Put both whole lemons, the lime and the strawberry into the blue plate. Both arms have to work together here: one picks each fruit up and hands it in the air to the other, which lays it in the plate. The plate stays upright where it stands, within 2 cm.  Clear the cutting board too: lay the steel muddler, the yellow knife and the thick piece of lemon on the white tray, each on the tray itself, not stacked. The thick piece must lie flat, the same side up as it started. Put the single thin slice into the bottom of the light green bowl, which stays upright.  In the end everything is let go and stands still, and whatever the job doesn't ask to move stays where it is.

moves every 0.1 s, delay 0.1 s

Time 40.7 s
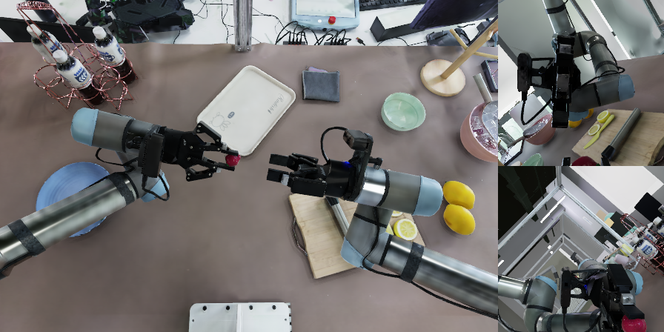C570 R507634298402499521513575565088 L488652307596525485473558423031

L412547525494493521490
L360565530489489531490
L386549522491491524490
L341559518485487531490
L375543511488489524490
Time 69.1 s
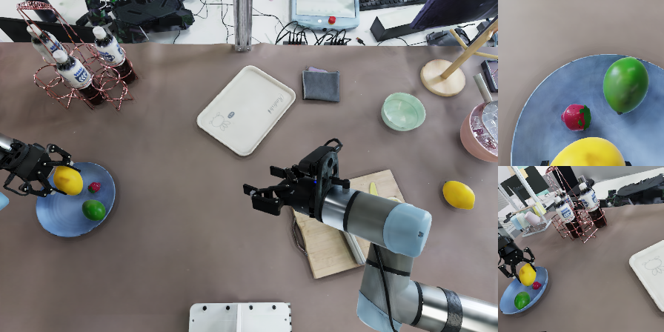C570 R503652297427552544567543560088 L373702308544588484466500406069

L501504499
L501503500
L500501500
hold
L499501499500499500520
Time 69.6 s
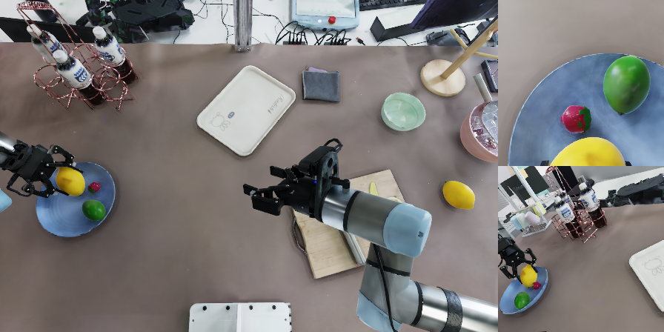C570 R503652297427552544567543560088 L374703308544588483465500406068

L500500499500499500520
L500500499500499500520
L499500500500499500520
L499500500500499501518
hold
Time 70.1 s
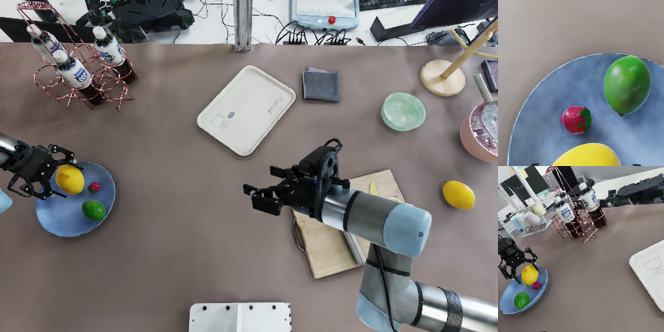C570 R503652297427552544567543560088 L374703308544588484465500406088

hold
hold
L508492497501502498500
L528475490505506494500
L554451478510512489500
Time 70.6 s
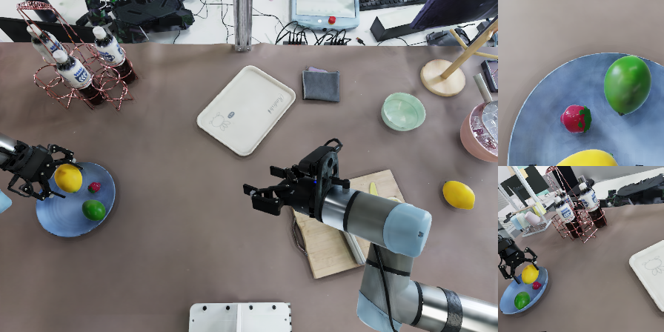C570 R503652297427552544567543560088 L376701307545588484464502407088

L579424463515517483500
L569434467513514486500
L576420457515516483500
L572418454514515483500
L562426457512514485500
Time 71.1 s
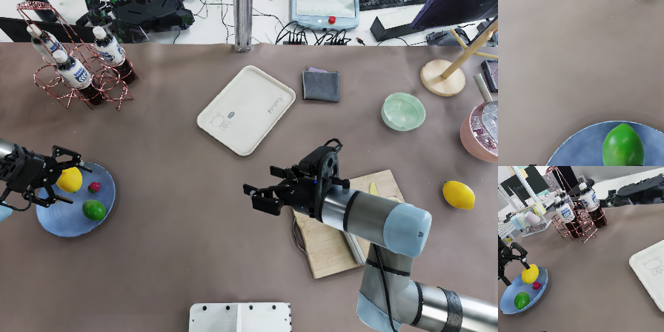C570 R503652297427552544567543560088 L398680296557582489452521415088

L545445467509510488500
L528465479506506493500
L515481488503503496500
L507491494501502498500
L504496497
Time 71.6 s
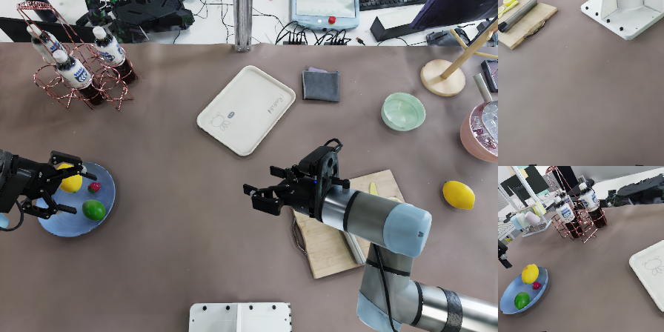C570 R503652297427552544567543560088 L406668289562578490449530420088

L502499498
hold
hold
hold
hold
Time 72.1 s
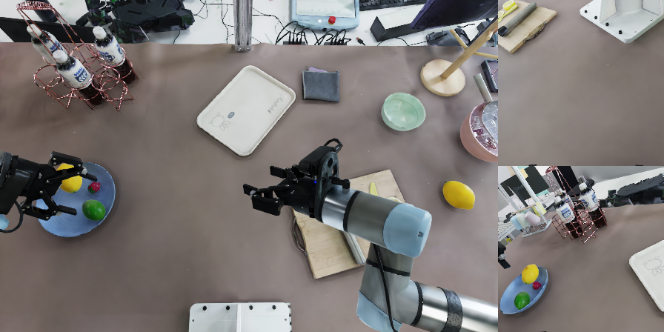C570 R503652297427552544567543560088 L407668289562577489448531420088

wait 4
R508503501
R529511503500500497500
R561523506500501493500
R598533508501502488500
R633538507501503484500
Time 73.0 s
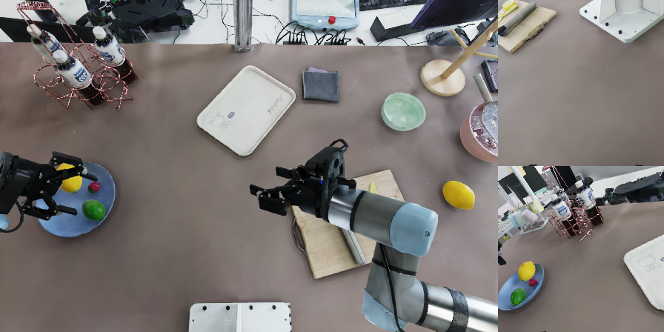C570 R512656297429555544568541560088 L407668289562577489448530420088

R613531505501503487500
R632528501501503485500
R646523495500504483500
R619516495500503486500
R632512489499503485500
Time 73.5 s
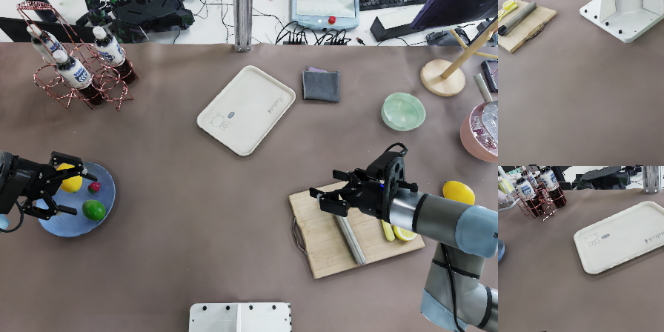C570 R551665298440565546576529558088 L407668289562577489448530420088

R634506484499504484500
R606503486499503488500
R606498482499503488500
R593495481499503489500
R576494483499503491500
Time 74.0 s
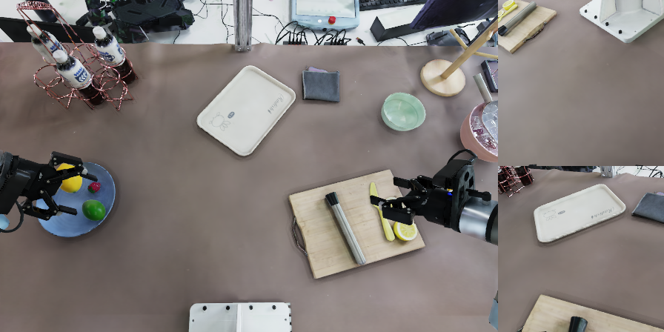C570 R585667293451573547581519555088 L407668289562577489448530420088

R554495487499502493500
R533496492500501496500
R518497496
R509498498
R505499499
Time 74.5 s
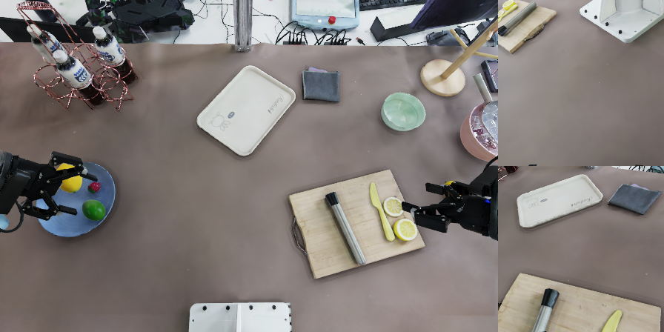C570 R598666290456576548583515554088 L407668289562577489448530420088

R503499500
hold
hold
hold
hold
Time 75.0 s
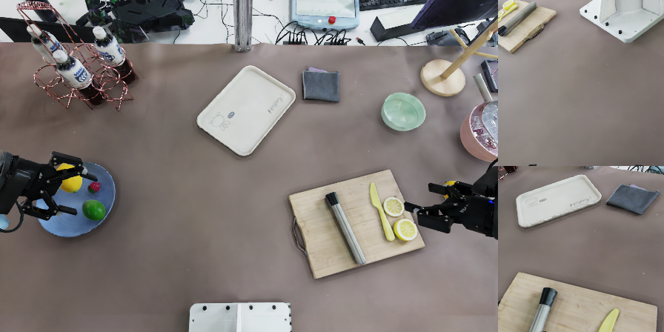C570 R600666290456576548583514554088 L407668289562577489448530420088

R512508502499501498500
R546527505498502494500
R594550506497504489500
R644568502495506485500
R627558499496505487500
R597542497497504491500
R610541489496505490500
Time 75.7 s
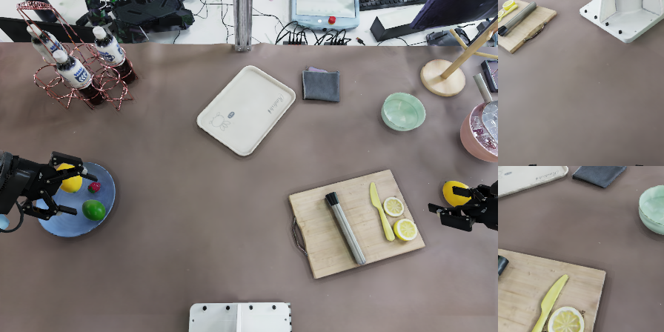C570 R629680291467582547586507550088 L407668289562577489448530420088

R620540482496506490500
R601533484496505491500
R590527483496505493500
R559517487497503495500
R537510491498502497500
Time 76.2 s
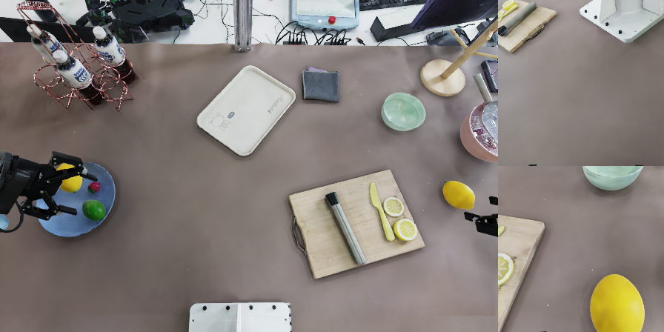C570 R659690287476586545589501545088 L407668289562577489448530420088

R520506495
R510503497
R505502499
R503501499
R502501499
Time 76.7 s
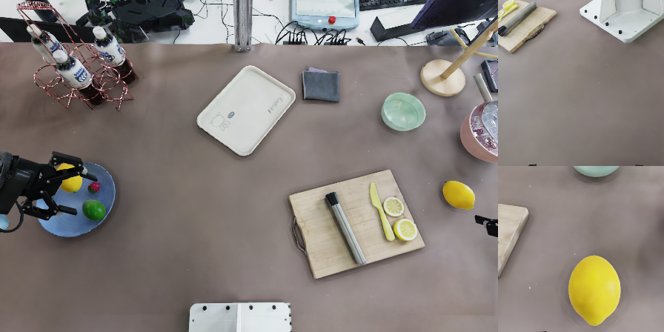C570 R662691286478587545589500545088 L407668289562577489448530420088

hold
hold
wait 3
R493515515
R480542542500502500500
R472556557500503500500
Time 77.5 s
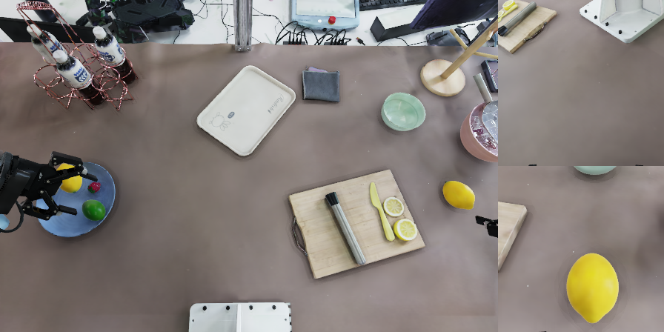C570 R662693287478587544590500545088 L407668289562577489448530420088

R474549551
R480535537
R487520522
R492510512
R495504506
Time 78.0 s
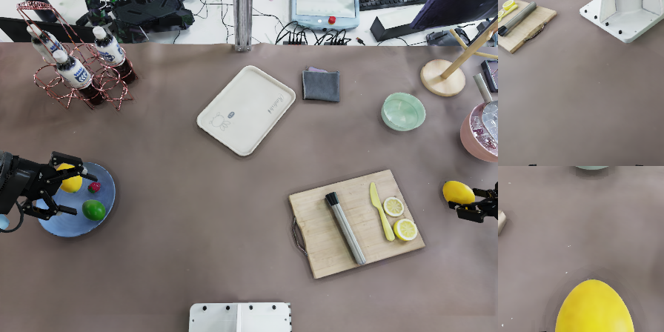C570 R656705299479587545591500542088 L407668289562577489448530420088

R497502503
hold
hold
R501498499
R501498498
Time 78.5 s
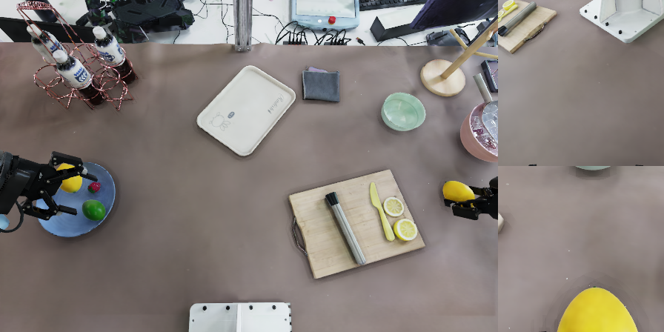C570 R655706300479587545591500542088 L407668289562577489448530420088

R501498498
R501498498
R502499499
hold
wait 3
R500500500500500500460
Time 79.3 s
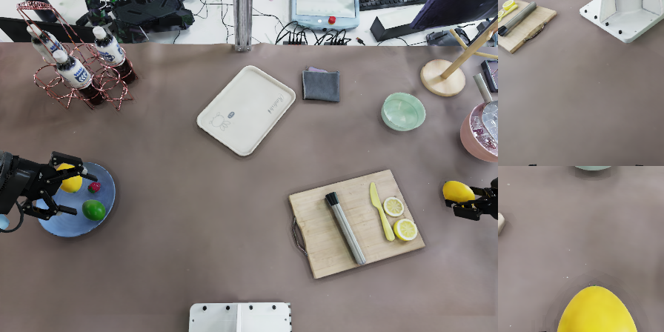C570 R656705300479587545591500542088 L407668289562577489448530420088

R500500500500500500460
R500501500500500500460
hold
R500500500500500500460
R500501500500500500460
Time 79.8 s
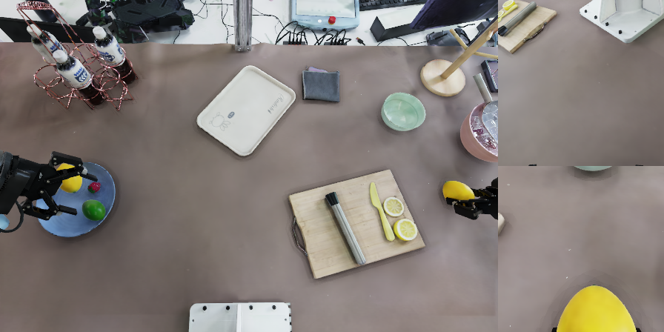C570 R656705300479587545591500542064 L407668289562577489448530420088

R500495500500500500460
R500489500500500500460
R500483500500500500460
R500478500
R500476500
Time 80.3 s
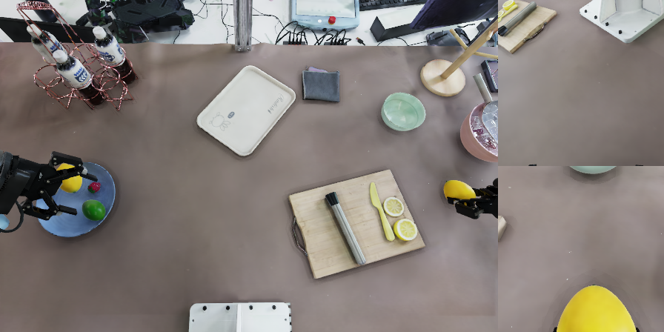C570 R656703300479587545591500542064 L407668289562577489448530420088

R500475500
R500476499
R500482499
R500488499
R500493500
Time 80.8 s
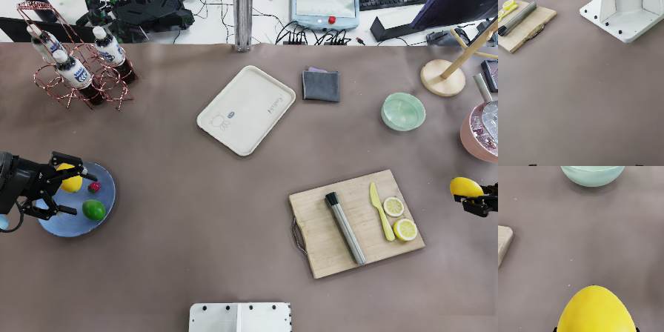C570 R656696300479587545591500542064 L407668289562577489448530420088

R500496500
hold
hold
hold
R482501507501499501490
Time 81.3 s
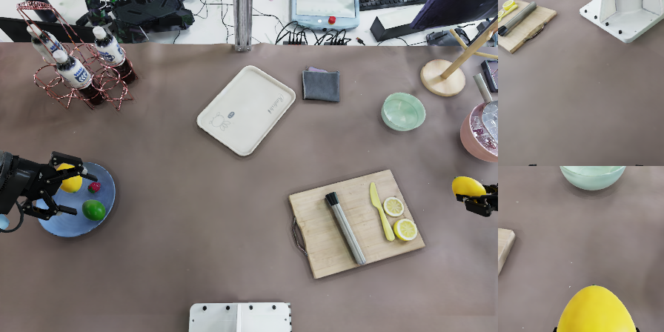C570 R656695300479587545591500542064 L407668289562577489448530420088

R434499523503496505490
R361493541506493512490
R368493538506493511490
R393493529504494509490
R343482528505492515490
R374484519504494512490
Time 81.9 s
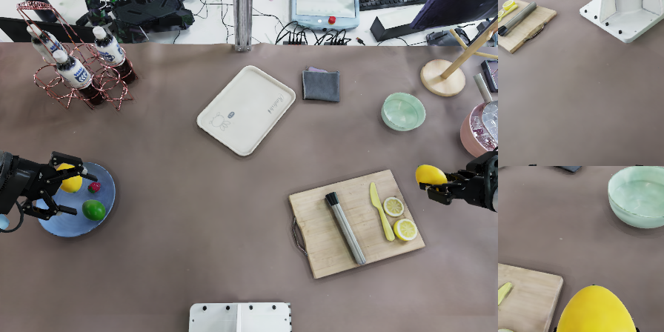C570 R624693310468582548588506548064 L407668289562577489448530420088

R398487514503495510490
R338470508504493516490
R369474504503495513490
R392477501503496511490
R338455488503494518490
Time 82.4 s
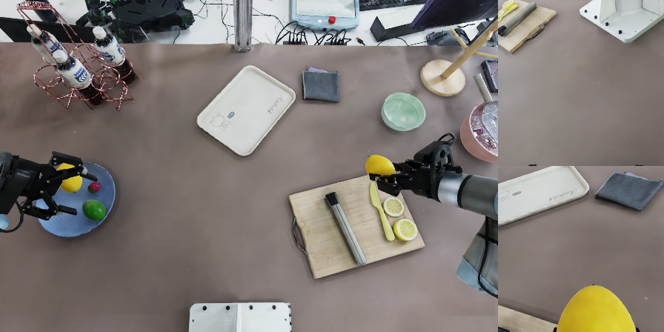C570 R584687314455575548583515554064 L407668289562577489448530420088

R370462488502495515490
R394468488501496513490
R353445473501495519490
R384455476500496515490
R407463479500497512490
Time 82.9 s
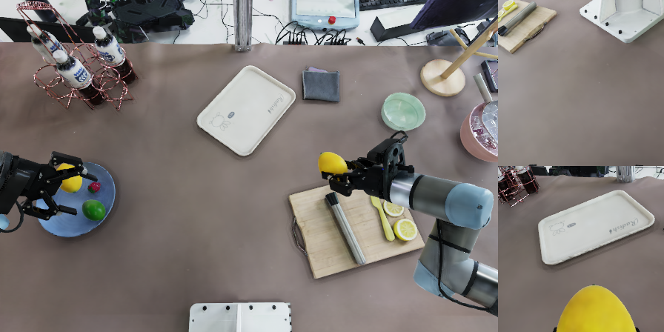C570 R542673309440565547576528558064 L407668289562577489448530420088

R381443466499497517490
R409454472499498513490
R390438461498497517490
R417451469499498513490
R427455471498498512490
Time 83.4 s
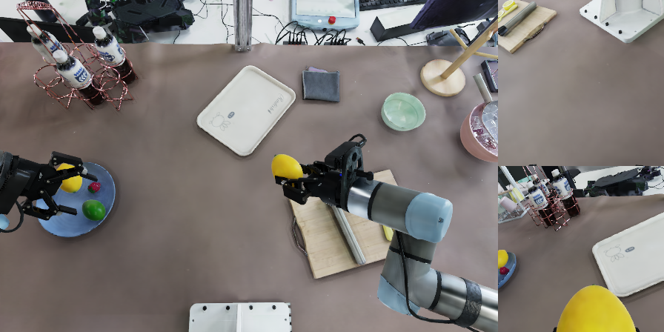C570 R516660302431557545570538560064 L407668289562577489448530420088

R451469480499499508490
R468480486499499506490
R481488492500500503490
R490494495
R494497497
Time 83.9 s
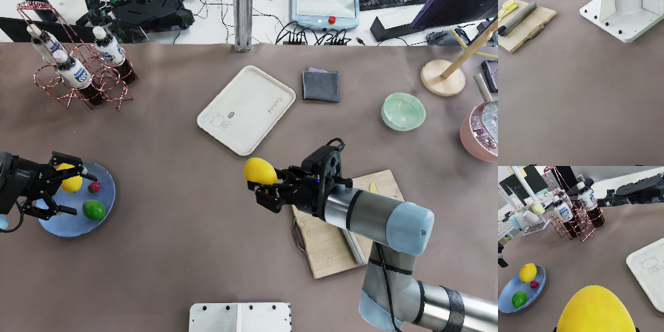C570 R504653297427552544567543560064 L407668289562577489448530420088

R496498498
R497499499
R498500499
hold
hold
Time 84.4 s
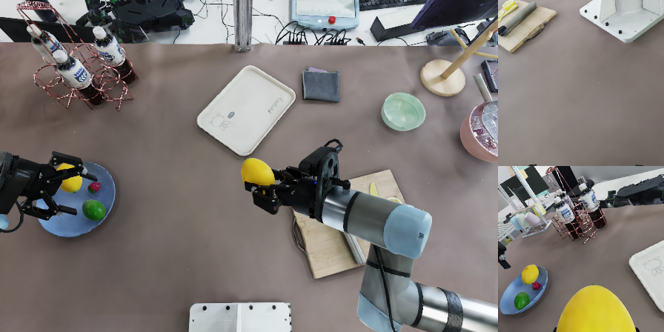C570 R503652296427552544567543560064 L407668289562577489448530420088

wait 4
L506499503502501499500
L523499510505505496500
L550497520510511491500
L582494529515518485500
L613487535520524479500
L597488529517521482500
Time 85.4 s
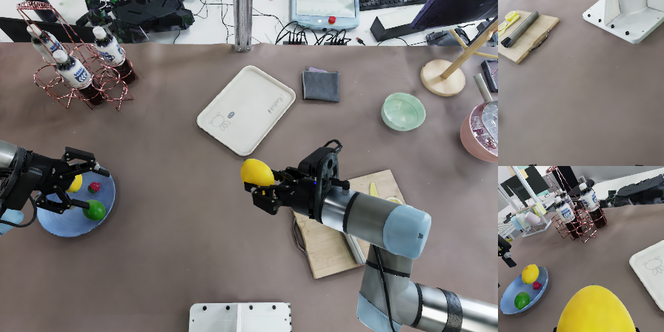C570 R503652296427552544567543560064 L424667295569571489443545431088

L616480527520523478500
L631471523522525475500
L607474517518520479500
L621465512519522476500
L626457506520522475500
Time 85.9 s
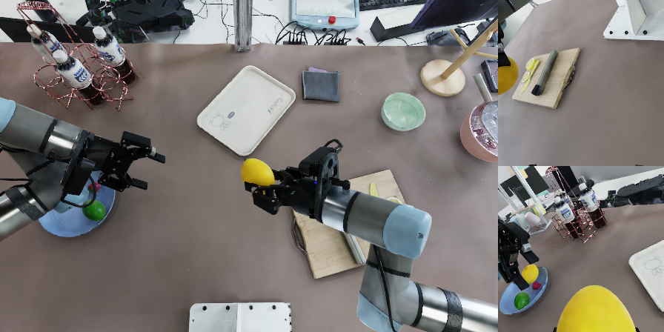C570 R503652296427552544567543560064 L458660302581557484443570457088

L600465502516517480500
L601460498516517479500
L590461495514515481500
L574466494511512484500
L553475495508509488500
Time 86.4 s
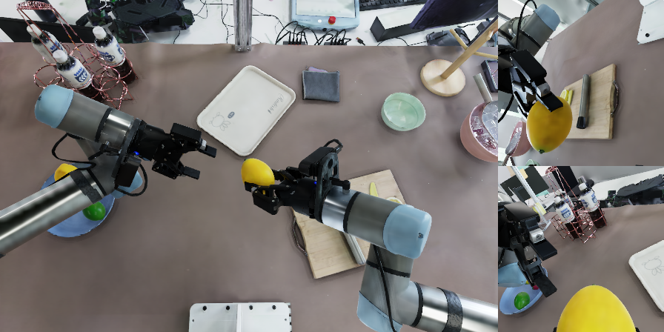C570 R503652296427552544567543560064 L485649302588543478453585477088

L532484496505505493500
L517492497502503496500
L508496498
L504499499
L502500499
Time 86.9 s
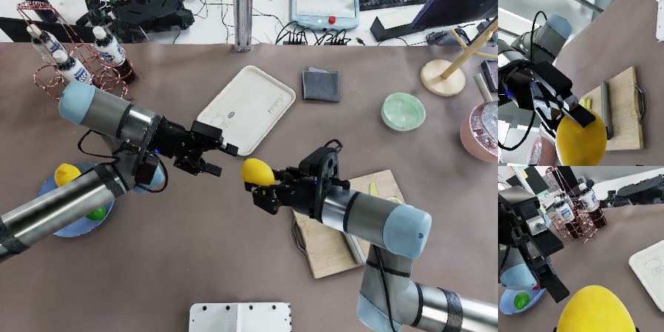C570 R503652296427552544567543560064 L493645301589538476457589482088

hold
hold
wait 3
L517507493
L549520480
L566526472
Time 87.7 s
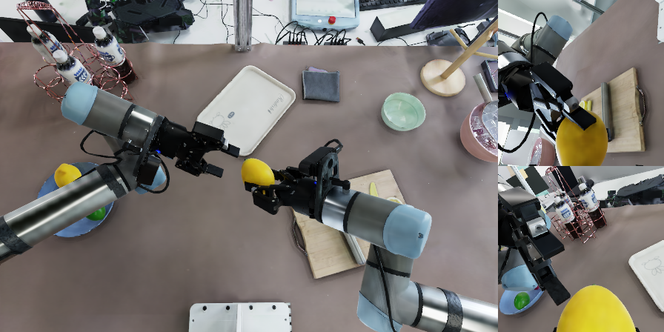C570 R503652296427552544567543560064 L495646300589538475457589482088

L558523475
L542517482
L524510489
L512505495
L506502498
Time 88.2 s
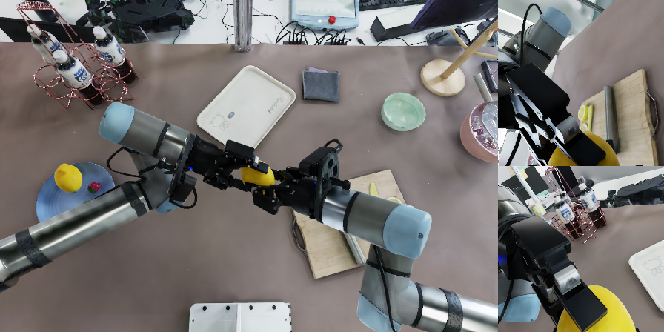C570 R503652296427552544567543560064 L509652294589538475457589482088

L503501500
hold
hold
hold
L499499500500500500460
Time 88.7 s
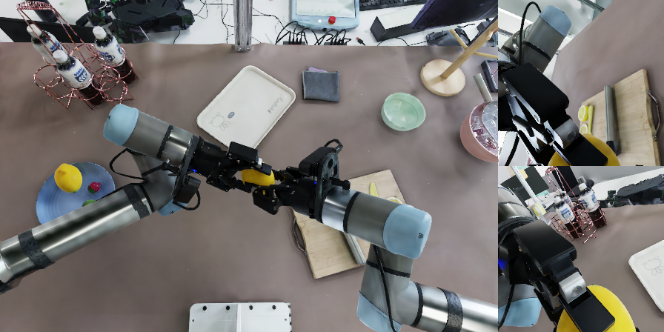C570 R503652296427552544567543560064 L510652294589538475457589482088

L499499500500500500460
L499499500500500500460
hold
L499499500500500500460
L499500500500500500460
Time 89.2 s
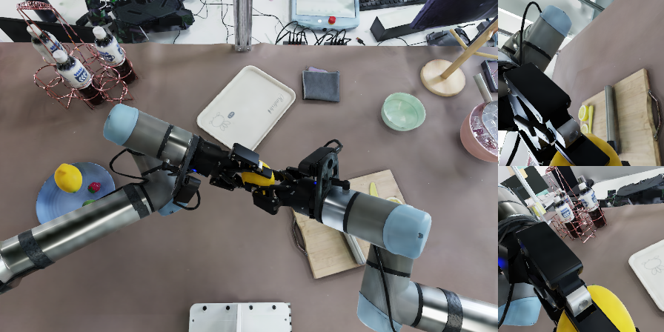C570 R503652296427552544567543560064 L510652294589538476457589482065

L499500500500500500460
L499500500500500500460
L499500500500500500460
R500499501500500500524
R500499501500500500524
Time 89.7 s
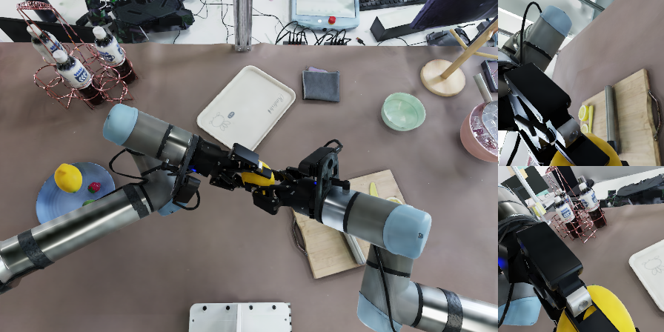C570 R503652296427552544567543560064 L510652294589538476457589482064

R500499501500500500524
R500499501500500500524
R500499501500500500524
R500500501500500500509
hold
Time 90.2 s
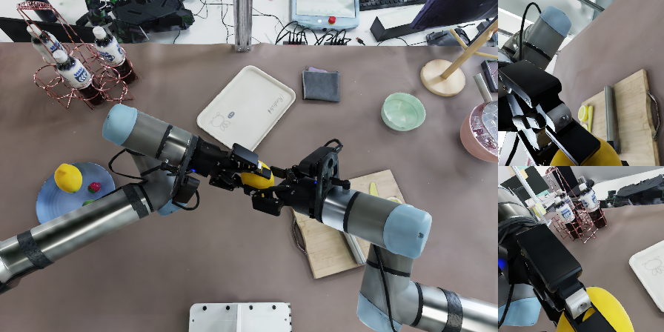C570 R503652297427552544567543560088 L510652293589538475457589482064

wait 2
L494504502499499501490
L476514507496495505490
L448529515491490510490
L413544522484483517490
L376557526478476523490
L394548521481480519490
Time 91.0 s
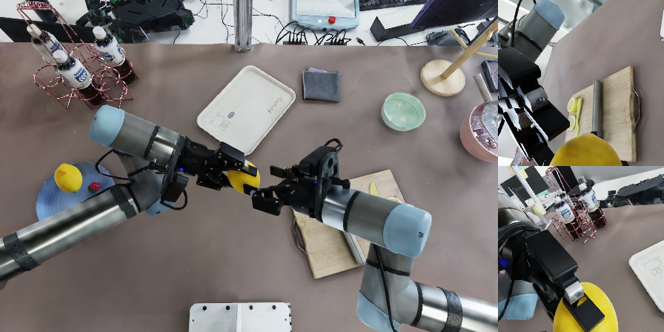C570 R503652297427552544567543560088 L496660298587545480451582470064

L369552519477474523490
L401537512483481517490
L372541510478474520490
L401530506483480515490
L369534501478472519490
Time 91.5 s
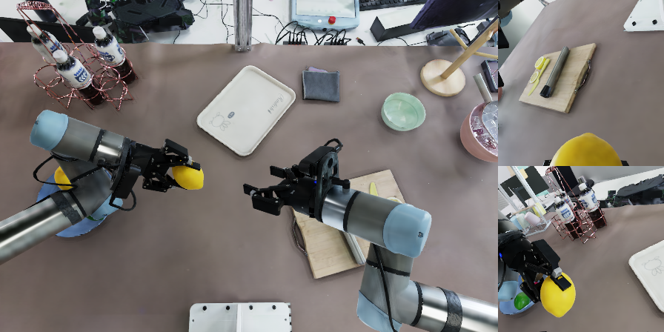C570 R503652297427552544567543560088 L460673303580559490446562442064

L398525499483478515490
L367526491478470519490
L398519491483476515490
L370518482479468518490
L401513484484475514490
